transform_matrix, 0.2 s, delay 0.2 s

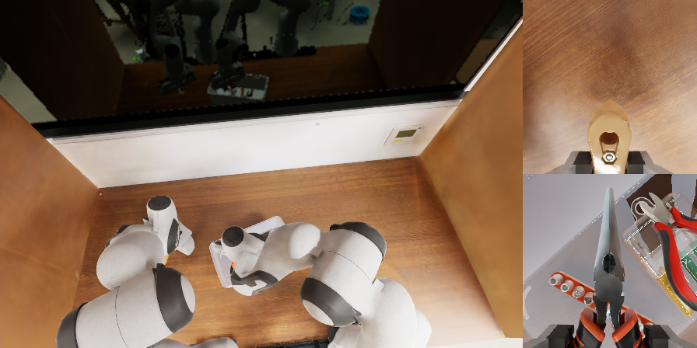R 339 127 70, 0 0 -100, -41 -91 0, 45. L 398 388 140, -19 16 -97, -53 -85 -3, 20. Camera 65 49 1203, 50 -3 -87, -10 -99 -2
right matrix: 0.913 -0.408 -0.001 0.339 -0.408 -0.913 -0.004 0.127 0.001 0.004 -1.000 0.070; gripper: 0.045
left matrix: 0.827 -0.529 -0.188 0.398 -0.507 -0.848 0.156 0.388 -0.242 -0.034 -0.970 0.140; gripper: 0.020

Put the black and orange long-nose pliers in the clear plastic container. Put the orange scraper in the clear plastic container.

right matrix: 0.913 -0.407 0.002 0.340 -0.407 -0.913 -0.001 0.129 0.003 0.000 -1.000 0.055; gripper: 0.000
left matrix: 0.828 -0.529 -0.188 0.398 -0.506 -0.848 0.157 0.388 -0.243 -0.034 -0.970 0.140; gripper: 0.000
